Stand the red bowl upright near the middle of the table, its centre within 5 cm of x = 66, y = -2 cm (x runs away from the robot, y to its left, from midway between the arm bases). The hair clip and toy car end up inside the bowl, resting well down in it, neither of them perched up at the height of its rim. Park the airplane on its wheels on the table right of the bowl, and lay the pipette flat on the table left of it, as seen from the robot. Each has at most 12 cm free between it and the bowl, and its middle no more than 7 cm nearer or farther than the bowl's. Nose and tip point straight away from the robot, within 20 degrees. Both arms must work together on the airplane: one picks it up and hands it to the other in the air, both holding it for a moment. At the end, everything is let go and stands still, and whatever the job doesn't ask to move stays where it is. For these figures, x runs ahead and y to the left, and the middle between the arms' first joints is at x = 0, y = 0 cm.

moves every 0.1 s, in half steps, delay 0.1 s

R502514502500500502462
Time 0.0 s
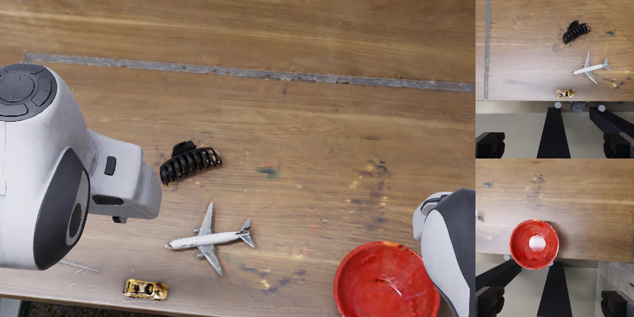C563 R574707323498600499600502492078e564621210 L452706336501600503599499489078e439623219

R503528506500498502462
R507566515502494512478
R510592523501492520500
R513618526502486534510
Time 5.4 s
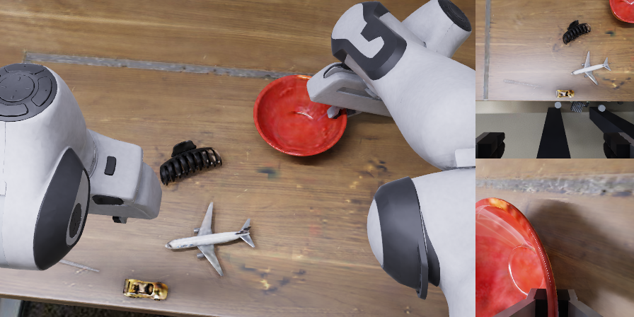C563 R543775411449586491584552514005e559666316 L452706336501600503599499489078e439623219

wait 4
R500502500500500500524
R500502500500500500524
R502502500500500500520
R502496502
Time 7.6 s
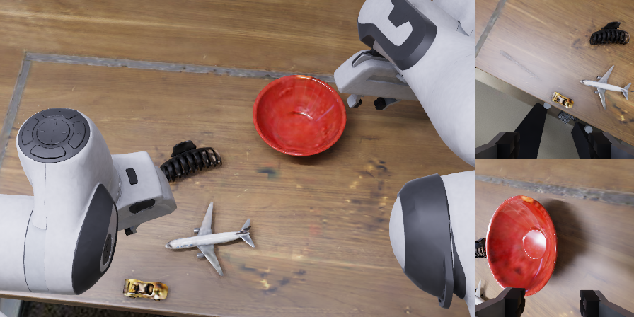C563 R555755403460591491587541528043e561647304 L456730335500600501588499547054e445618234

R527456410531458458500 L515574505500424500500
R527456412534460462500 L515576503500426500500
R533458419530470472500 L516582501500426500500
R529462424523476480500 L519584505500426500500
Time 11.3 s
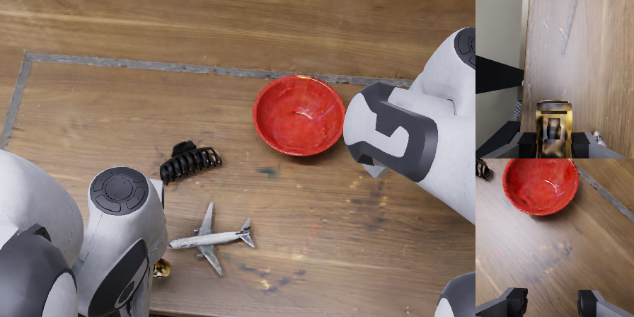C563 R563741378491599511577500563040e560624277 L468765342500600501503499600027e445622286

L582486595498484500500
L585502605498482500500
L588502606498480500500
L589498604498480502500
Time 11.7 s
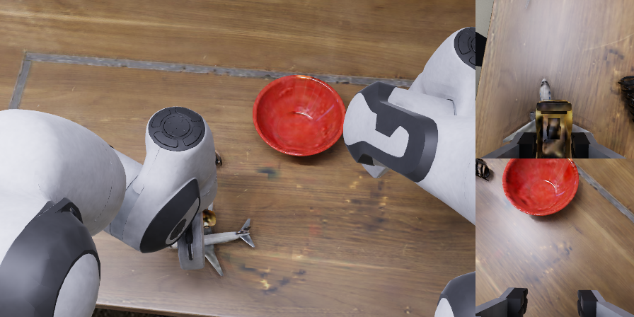C563 R563741378491599511577500563040e560624277 L487763363501600501489500599027e449627295

L589498604498482502500
L590500606498482502500
L588500608500482500500
L588498606498484502500
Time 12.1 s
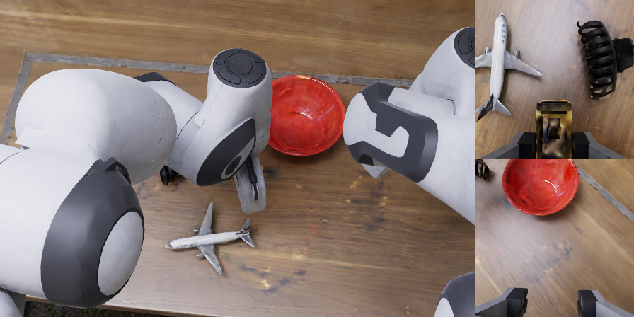C563 R563741378491599511577500563040e560624277 L505763385500600501475499597027e456639308

L592498606498486500500
L582498597498490500500
L572498587500492500500
L547496557
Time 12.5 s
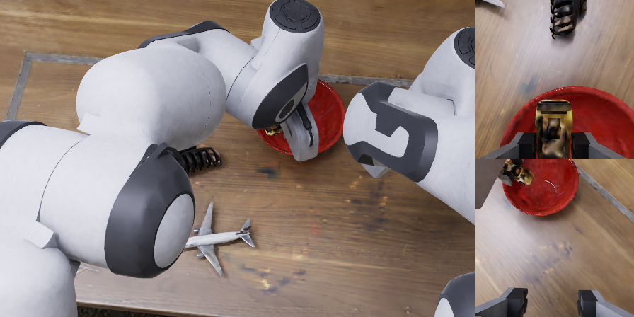C563 R563741378491599511577500563040e560624277 L522764404500600501467499594027e464652317

L531494537
L511494514
L503496506
L500496498
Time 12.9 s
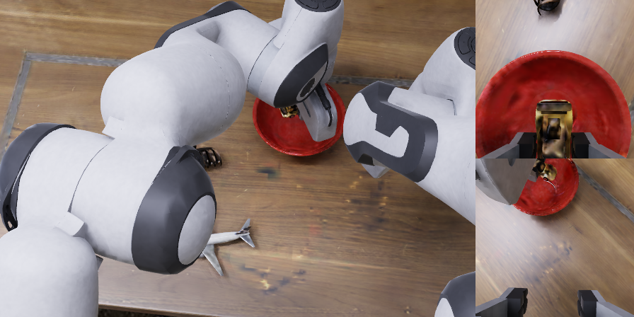C563 R563741378491599511577500563040e560624277 L526764409499600501466499594027e468658320

L502496498
L502494500
L500496500
hold
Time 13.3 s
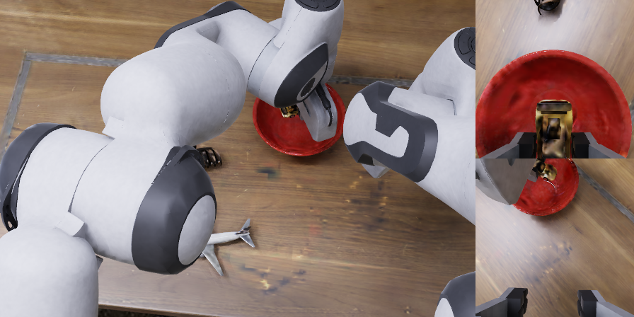C563 R563741378491599511577500563040e560624277 L526763409500600500467500594027e468658320

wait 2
L502510500
L502520500
L506546501
L507562505
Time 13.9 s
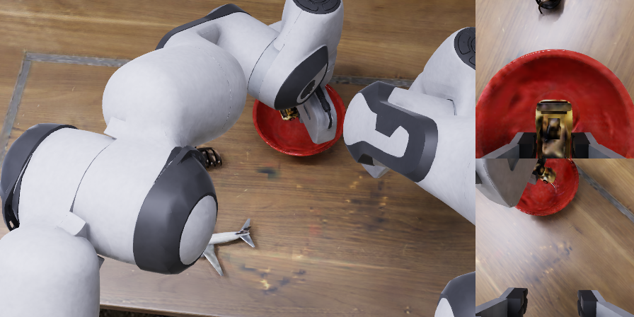C563 R563741378491599511577500563040e560624277 L527767409500600500467500594027e468660321

L507560505
L503544506
L501526506
L501522504
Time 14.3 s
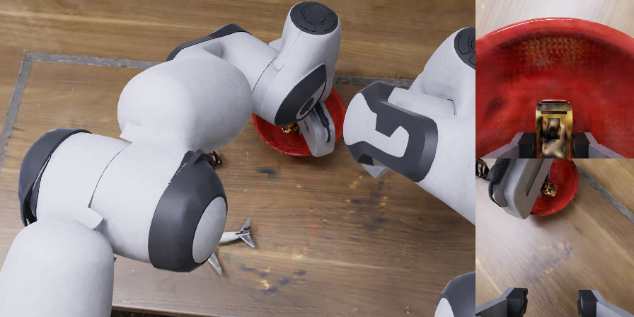C563 R563741378491599511577500563040e560624277 L527777409500600500467500594027e470666323

L503514504
L502504502
hold
hold
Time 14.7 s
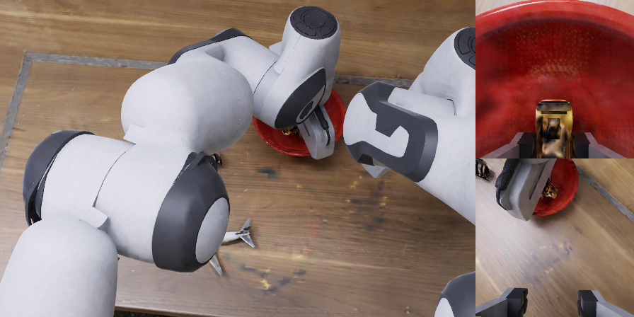C563 R563741378491599511577500563040e560624277 L528779409500600500467500594027e471668324

hold
L500500500500500500516
L500500500500500500516
L500500500500500500512
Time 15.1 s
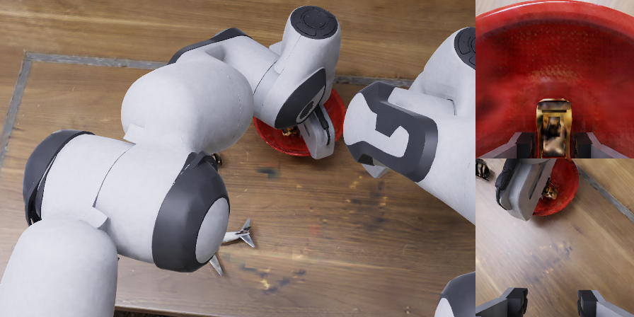C563 R563741378491599511577500563040e560624277 L527779409500600500467500594044e471668324

hold
hold
hold
hold
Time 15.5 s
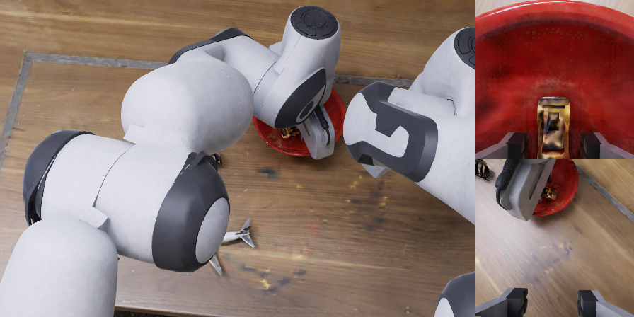C563 R563741378491599511577500563040e560624277 L527779409500600500467500594041e471667323

L500486500
L500472500
L491440497
L483422493
L454428484498500500537
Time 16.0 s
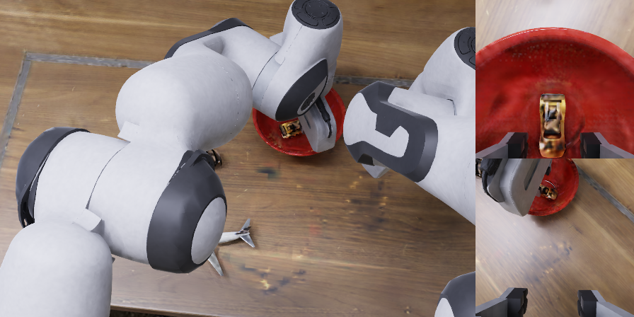C563 R563741378491599511577500563040e560624277 L526768409500600501467499594041e468661321

L435448475498500500537
L404478464500500498522
L387488457
L374496451500498498500
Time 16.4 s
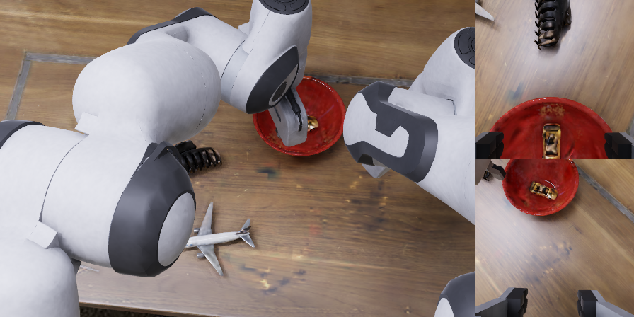C563 R563741378491599511577500563040e560624277 L507761403499600500466500594077e460647315

L374494453
L391494460
L402496464
L437498477
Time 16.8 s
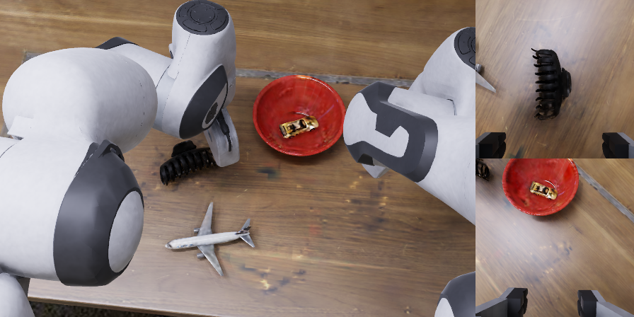C563 R563741378491599511577500563040e560624277 L483760394499600499465500594076e452638308

L461498487
L489498496
hold
hold
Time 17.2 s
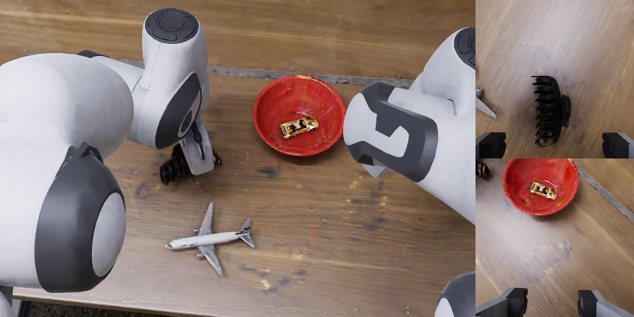C563 R563741378491599511577500563040e560624277 L478760393499600500465500594076e449635306

hold
L500512500
L500522498
L500552498
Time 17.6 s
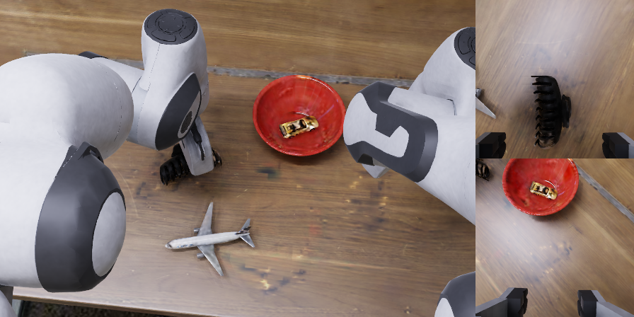C563 R563741378491599511577500563040e560624277 L478762392500600500465500594076e449637308

L500570500
L500576502
L501566504
L501542504
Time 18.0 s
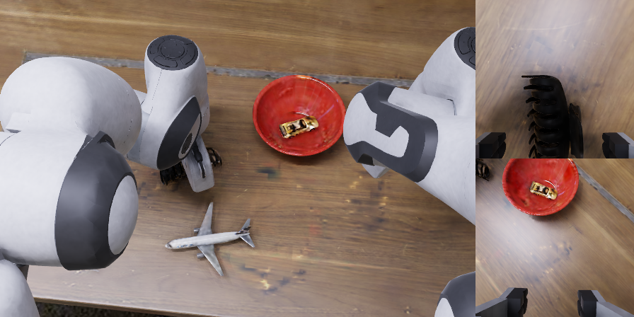C563 R563741378491599511577500563040e560624277 L478776392500600499466501594076e451643313

L501528504
L501514504502498500494
L501510504500498500494
L500506502500500500487
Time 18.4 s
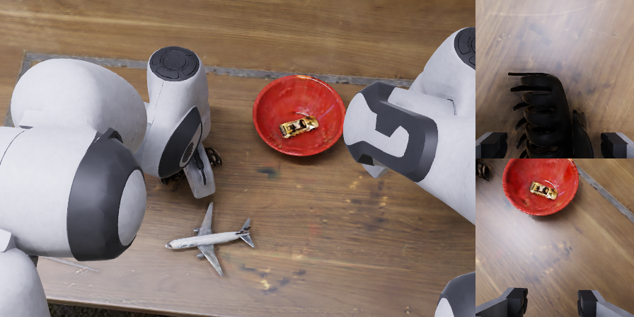C563 R563741378491599511577500563040e560624277 L478780392500600500465500594065e452646316

L500502502500500502487
L500500502500500502494
L500500500500500500487
L498500500500500500487
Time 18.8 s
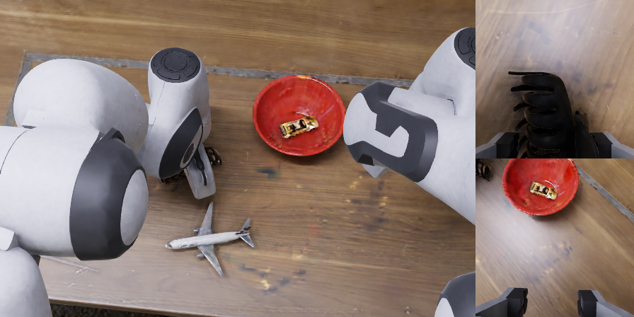C563 R563741378491599511577500563040e560624277 L478780392500600500465500594049e452646316

L498500500500500500487
L502500500500500500494
L502500500500500500494
L500500500500500500494
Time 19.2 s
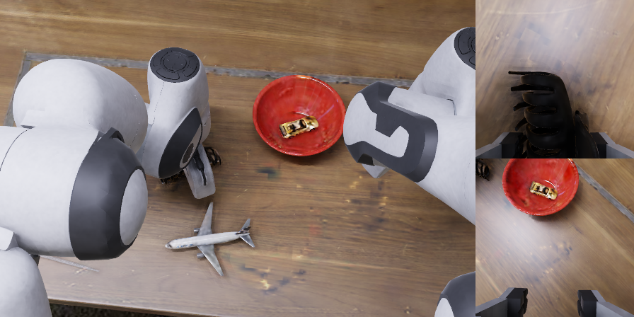C563 R563741378491599511577500563040e560624277 L478780392500600500465500594049e452646316

L500486500500500500504
L500472500
L509438503
L517416503
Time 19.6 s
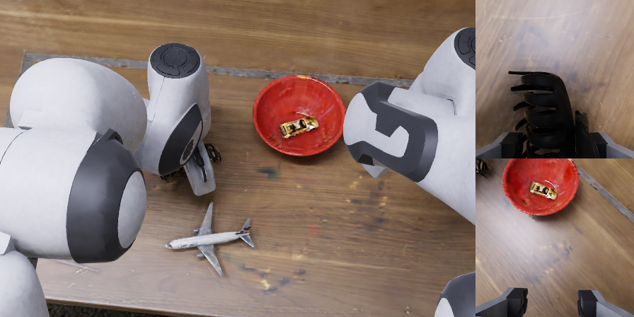C563 R563741378491599511577500563040e560624277 L479775393500600501465499594049e452643314

L543418511
L564436517
L599472531
L615488541498502500500
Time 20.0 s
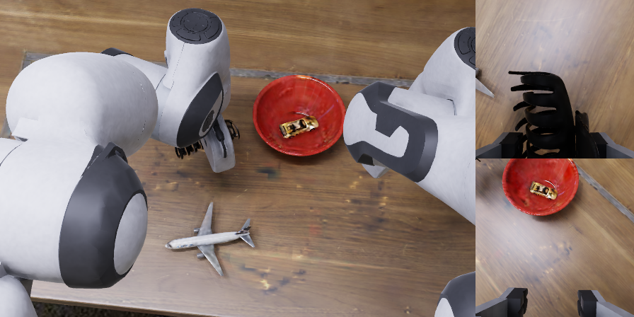C563 R563741378491599511577500563040e560624277 L492760396500600501465499594049e456640310

L624502547
L624502549
L610500546
L596500540
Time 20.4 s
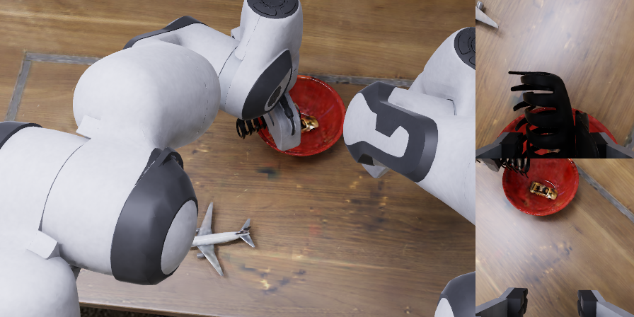C563 R563741378491599511577500563040e560624277 L518760405500600500466500594049e465649315

L562502528
L538500518
L512500508
L503500504
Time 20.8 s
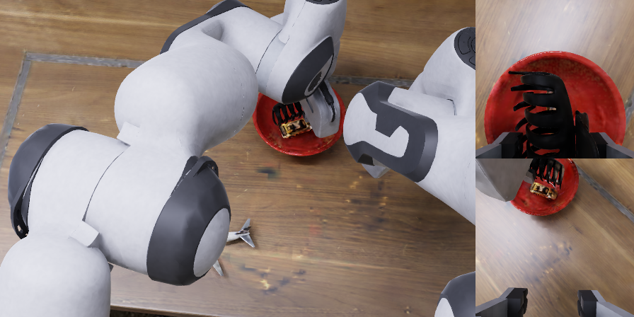C563 R563741378491599511577500563040e560624277 L527760409500600500466500594049e471656318

hold
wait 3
L500514500
L500528500
L502548500
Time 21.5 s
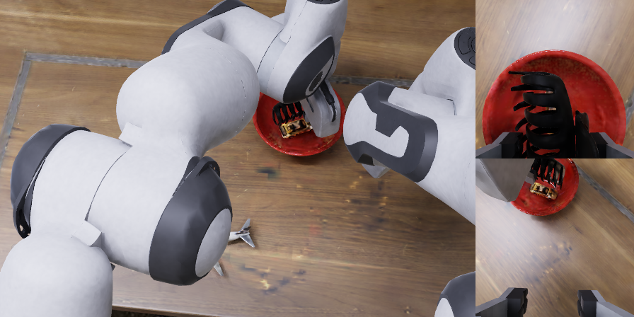C563 R563741378491599511577500563040e560624277 L527763409500600499466500594049e472658319

L502556502
L500546502
L500530502
L500508502
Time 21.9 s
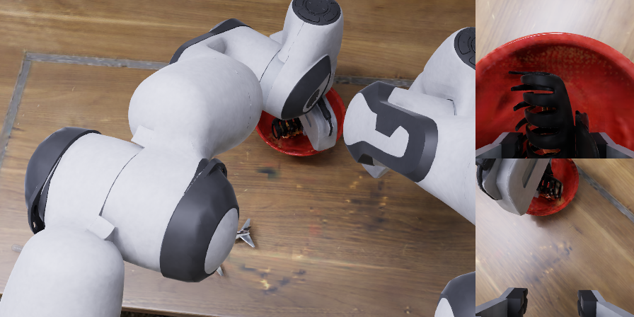C563 R563741378491599511577500563040e560624277 L527773409500600499466500594049e473663321

hold
hold
hold
L500500500500502500526
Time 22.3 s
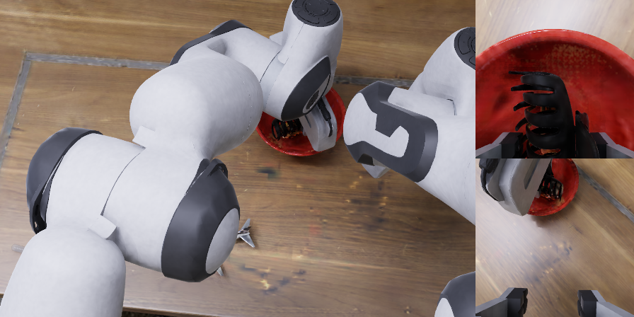C563 R563741378491599511577500563040e560624277 L527773409500600500466500594049e473663321

L500500500500502500526
L500500500500500500518
hold
hold
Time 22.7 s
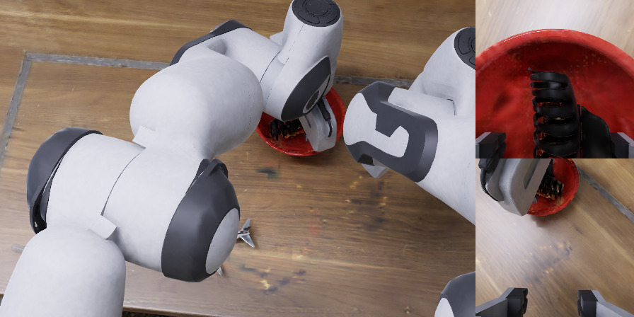C563 R563741378491599511577500563040e560624277 L527773409500600500466500594073e473663321

hold
hold
L500484498
L498470498
L485444484
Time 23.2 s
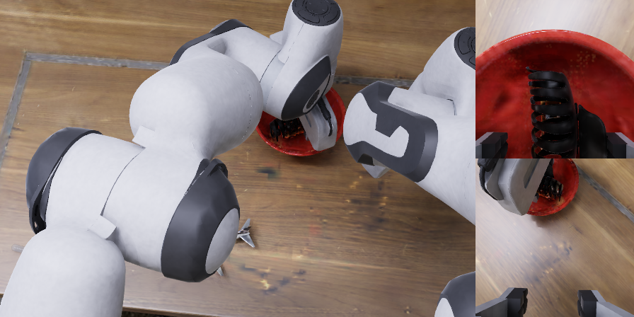C563 R563741378491599511577500563040e560624277 L527770410500600500467500594073e472660319

L474432470
L450450444503504491494
L434476426504506487494
L414506403506510479487
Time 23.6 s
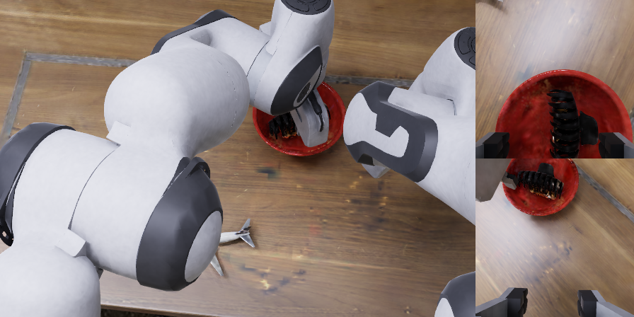C563 R563741378491599511577500563040e560624277 L519760400504600501469500595062e466647313

L409510396507512472487
L408508392509514468494
L406510395509514468496
L411508396507514468490
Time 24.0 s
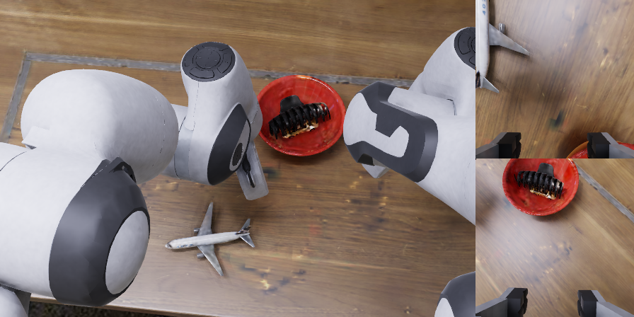C563 R563741378491599511577500563040e560624277 L499762379524597505478500598048e450634304

L416506403505512471494
L447500438505508481509
L453500443504506487500
L452502433502506487500
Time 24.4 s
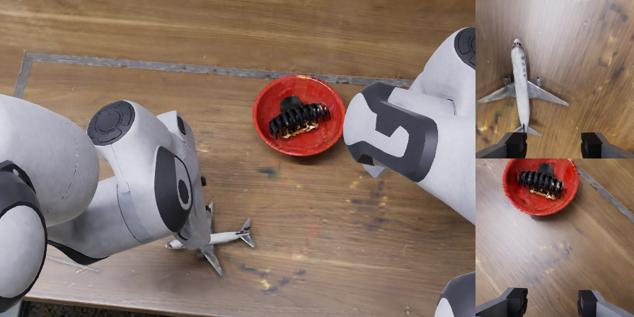C563 R563741378491599511577500563040e560624277 L486763364538592506485500599043e433630299

L445506439503504491500
L461504462
L500498490
L505496495
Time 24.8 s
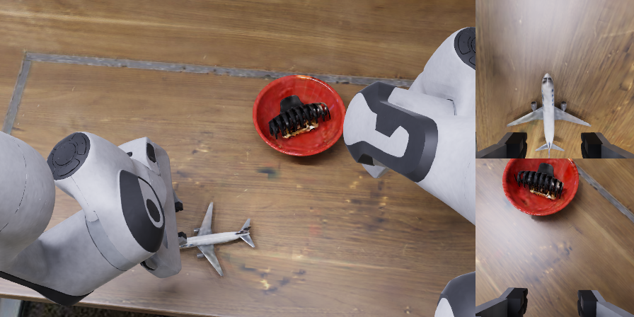C563 R563741378491599511577500563040e560624277 L479764355542591506487500599043e425629295

hold
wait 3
L499516496
L499534494
L499566494
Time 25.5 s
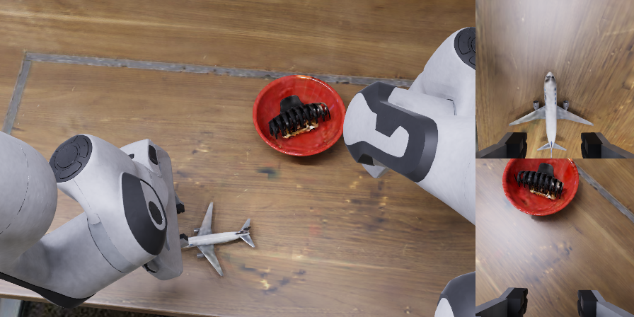C563 R563741378491599511577500563040e560624277 L478767355542591506486500599043e424632298

L499586494
L500572498
L499548504
L499518506500498500493
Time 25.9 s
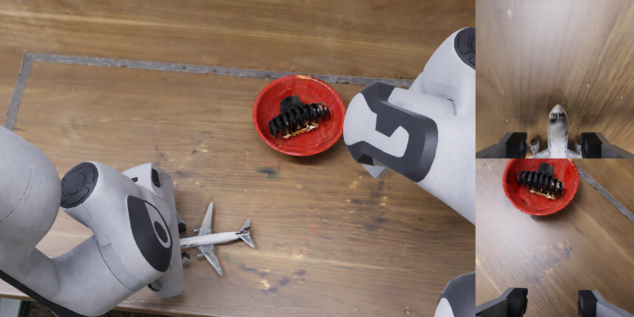C563 R563741378491599511577500563040e560624277 L478781354542591506486500599043e420642309

L500512502500498500493
L502506500500500500486
L500504500500500500486
L500502500500500500486
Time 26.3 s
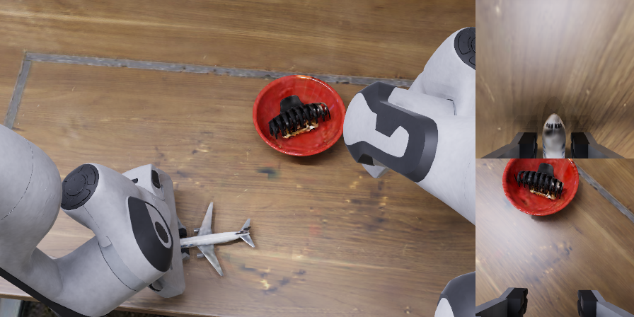C563 R563741378491599511577500563040e560624277 L478782354542591506486500599016e420643310

L500502500500500500490
L500502502500500500494
L500490500500500500494
L500478500500502500494
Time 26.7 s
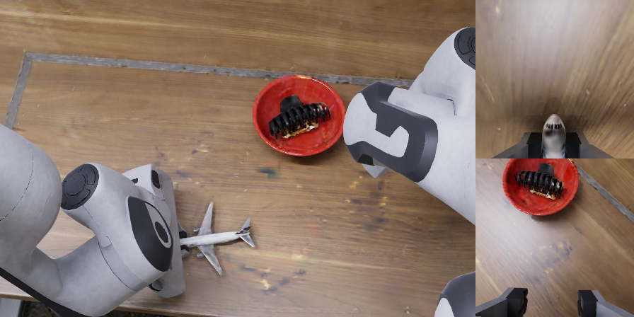C563 R563741378491599511577500563040e560624277 L478782354542591506486500599016e421641309

L509448505500512500490
L514426510500522500490
L533426527500536500490
L547438536498546500490
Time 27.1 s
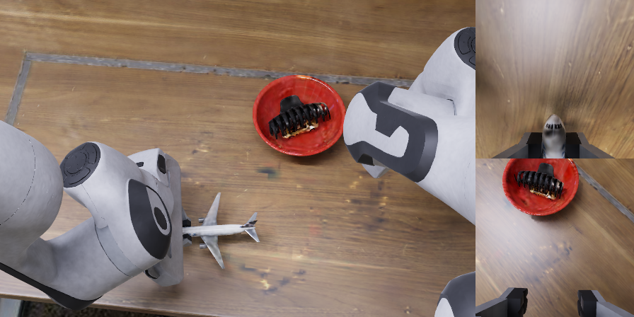C563 R563741378491599511577500563040e560624277 L481769356542591500502499600016e426635303

L567460555498552500490
L572470564498556500490
R485500497 L577480568498558500490
R470500493 L577484568498558500490
